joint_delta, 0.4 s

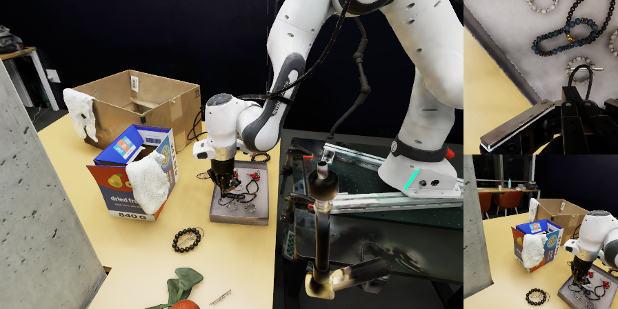R joints -3 43 13 -115 -22 154 -34, 565 116 65, -2 -1 -100, -87 49 1, 3. Camera 404 752 683, 17 -80 -57, -98 -21 0

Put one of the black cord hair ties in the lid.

R504512487485489541503498
